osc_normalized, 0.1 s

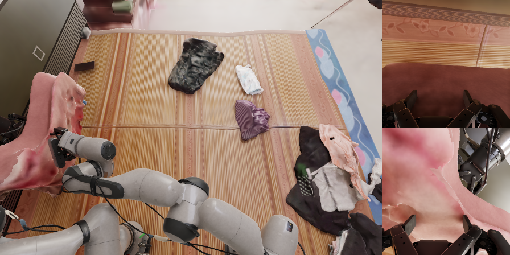R 371 634 289, 19 90 -39, 73 14 67, 89. L 403 779 268, 6 -24 -97, 99 13 3, 89. Camera 75 5 1134, 44 1 -90, 6 -100 2

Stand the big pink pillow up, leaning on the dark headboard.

[0.000, 0.000, 0.000, 0.000, 0.000, 0.000, -0.99, 0.013, 0.025, 0.136, 0.085, 0.009, -0.011, -0.99]
